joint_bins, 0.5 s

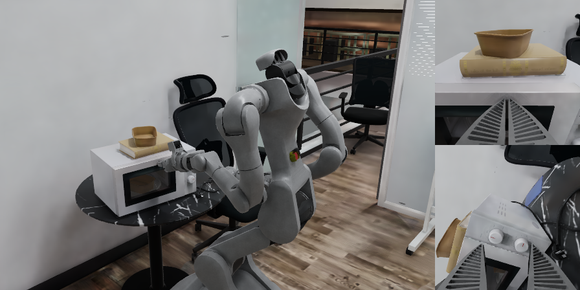R joints -116 2 -1 -107 70 12 19, 283 -257 160, 99 -7 -11, -13 -36 -92, 79. L joints 84 -6 28 -115 11 35 3, 437 -81 237, 88 -33 -34, -36 -93 0, 1. Base. Camera -711 1260 963, 50 -80 -34, -85 -53 0

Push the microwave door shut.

128 128 128 128 128 128 128 169 146 136 136 86 133 149 127 126 128 128 128
